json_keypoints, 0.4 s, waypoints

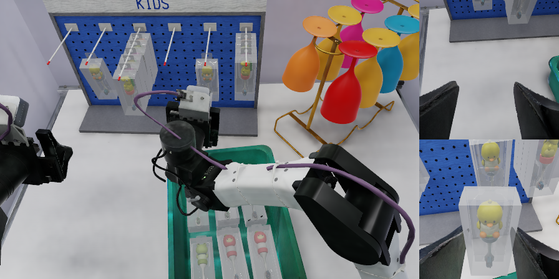R 409 56 217, 99 -15 3, -14 -99 -9, 48. L 266 325 275, 96 -11 -25, -12 -99 0, 66. Camera -122 -4 751, 65 5 -76, 2 -100 -4
{"right": {"points": [290.6, 73.2, 213.1, 414.1, 89.2, 219.9, 404.5, 22.3, 213.5]}, "left": {"points": [150.9, 338.3, 306.0, 261.2, 281.8, 275.7, 271.2, 367.8, 275.3]}}

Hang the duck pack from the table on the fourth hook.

{"right": {"points": [304.4, 118.8, 224.3, 424.4, 136.0, 245.6, 420.0, 80.9, 243.2]}, "left": {"points": [150.9, 338.3, 306.0, 261.3, 282.2, 275.7, 271.2, 367.4, 275.4]}}
